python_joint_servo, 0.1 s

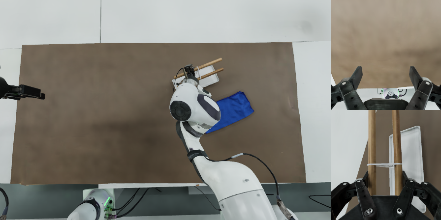R joints 67 29 -46 -105 -25 149 127, 687 -142 135, 59 -27 -76, -80 -30 -51, 66. L joints -4 1 8 -93 -3 92 8, 553 479 322, -4 -5 -100, 0 -100 5, 89. Camera 448 -3 870, 9 0 -100, -2 -100 -1
right.servo_j([1.166, 0.503, -0.799, -1.837, -0.435, 2.599, 2.221])
right.gripper.move(0.066)
left.servo_j([-0.078, 0.014, 0.133, -1.629, -0.045, 1.611, 0.133])
left.gripper.move(0.089)

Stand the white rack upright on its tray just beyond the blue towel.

right.servo_j([1.191, 0.491, -0.873, -1.865, -0.465, 2.558, 2.329])
right.gripper.move(0.025)
